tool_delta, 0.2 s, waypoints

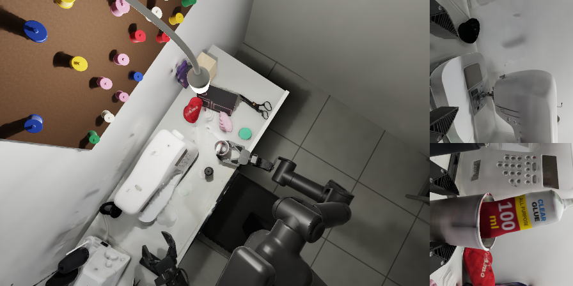R 23 1071 88, -94 12 32, 33 0 95, 64. L -284 986 -320, -58 29 76, 80 3 60, 97. Camera 1154, 0 99 11, 100 0 0

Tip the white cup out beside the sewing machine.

R500487491501500501459 L503503498495499502491
